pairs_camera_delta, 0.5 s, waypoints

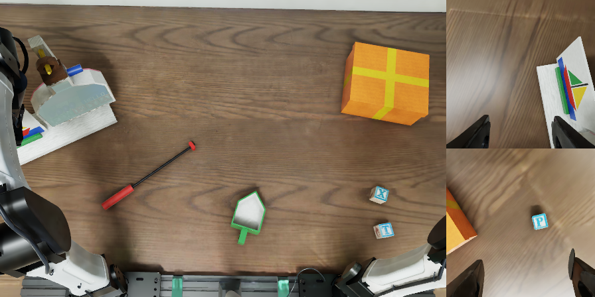R 570 -63 729, 30 -2 95, 73 64 -21, 60. L -431 -17 700, -53 45 71, -30 -89 34, 45. Camera 892, 2 -33 -95

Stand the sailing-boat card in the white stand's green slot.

done
